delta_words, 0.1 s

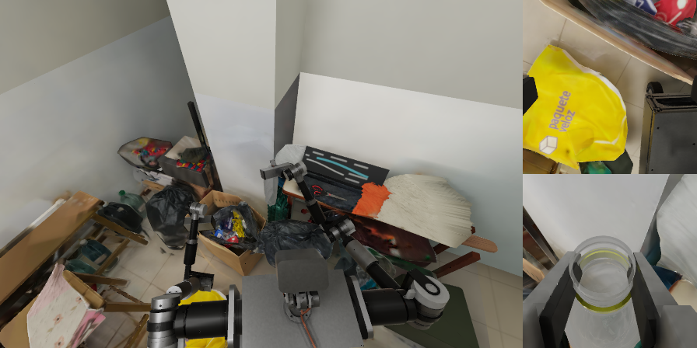R 23 917 790, -23 67 71, 95 1 30, 23. L -358 1178 533, 4 100 -1, 100 -4 4, 82. Camera 1476, -2 77 63, 100 3 0

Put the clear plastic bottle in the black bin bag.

R up 4 near 2 tipaway 0 close 5 L right 0
